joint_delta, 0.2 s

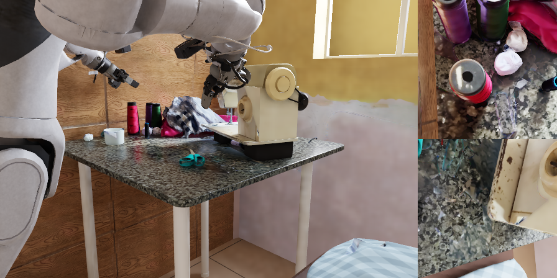R joints -124 -37 126 -127 -79 -56 10, 335 -298 193, 52 53 -67, 84 -19 51, 121. L joints 89 -85 -93 -126 79 -8 -65, 457 243 192, 80 -12 -59, -15 -99 -1, 121. Camera -308 -807 250, 74 64 -20, 65 -76 0

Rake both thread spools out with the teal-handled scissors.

R510607421496387510458500
